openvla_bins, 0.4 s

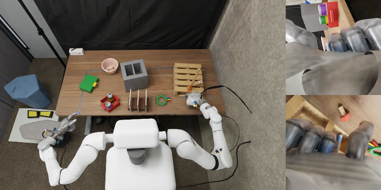R 374 51 1429, -15 38 91, -13 90 -41, 49, tips -51 -140 220, -55 -210 221, -19 -163 137, 2 -167 131, 22 -172 125. L -498 180 1289, 96 -28 6, -16 -35 92, 91, tips -54 115 214, -58 225 215, -11 152 136, 10 155 132, 31 158 127. Camera 1350, -1 -46 -89

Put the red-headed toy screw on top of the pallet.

135 129 131 127 130 133 130 128 128 128 128 128 128 128 128 128 128 128 128 128 128 128 128 128 128 128 128 128 241 128 128 128 128 128 128 128 128 128 128 128 128 128 128 128
